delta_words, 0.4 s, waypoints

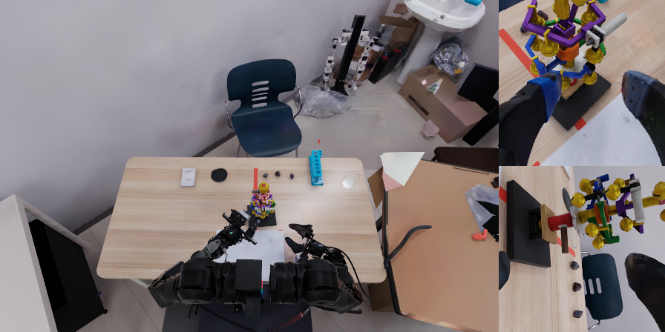R 137 1134 390, -81 9 58, 10 -95 30, 80. L -3 1055 423, 61 38 69, 74 2 -67, 45. Camera 1249, -1 85 53, 100 2 0

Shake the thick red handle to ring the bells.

R left 1 down 1 near 2 tipaway 0 L left 1 down 43 away 9 tipaway 2 tipright 2 close 1
